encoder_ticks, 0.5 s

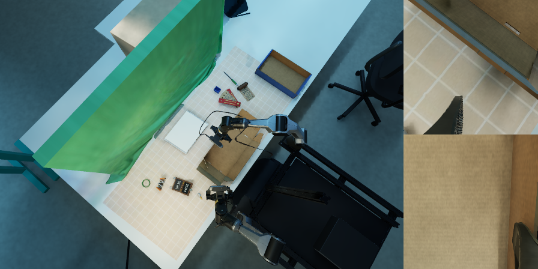R joints 33 129 -106 12 67 -63, 374 -4 55, -3 20 -98, 100 3 -3, 2. L joints 9 63 -22 -40 47 88, 188 234 75, 29 -41 -87, -76 -65 5, 95. Camera 319 238 1218, 13 -16 -98, -78 -63 0
2427,3512,840,2181,2814,1330,2,2152,2764,1797,1598,2584,3051,95

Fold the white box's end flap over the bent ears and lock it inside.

2425,3519,849,2186,2819,1327,0,2066,2714,1827,1654,2540,2904,95
